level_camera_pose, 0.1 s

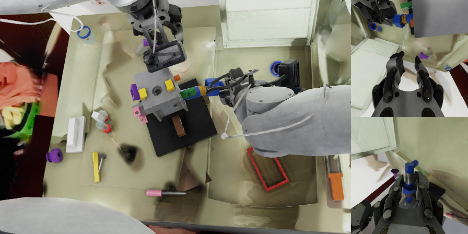R -59 784 356, -31 71 63, 4 68 -74, 25. L -166 650 408, 16 99 0, -97 16 -18, 24. Camera 847, -21 92 34, 97 23 0
R485696339469571563504568426025 L459662352516599500403516482024

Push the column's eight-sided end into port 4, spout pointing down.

R486696339469571564504568427024 L459662352516599500403516481025
